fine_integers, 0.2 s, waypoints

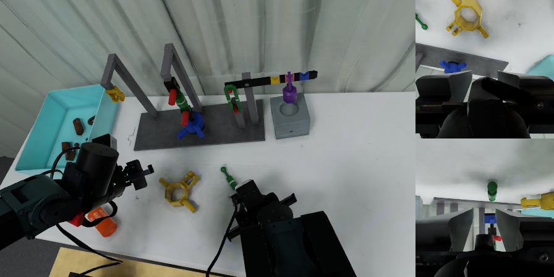R 355 -76 51, 67 53 -51, -61 79 1, 29. L 341 179 172, 55 13 -83, -36 93 -9, 41. Camera 165 -189 705, 45 32 -84, 20 -95 -26
35518,-7628,5130,-6864,20248,4020,2921,34102,17945,17221,-4985,24964,280,4086

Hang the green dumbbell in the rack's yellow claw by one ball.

35249,-10575,8129,-5767,20250,3277,3038,34807,15277,15575,-5959,25951,278,4158
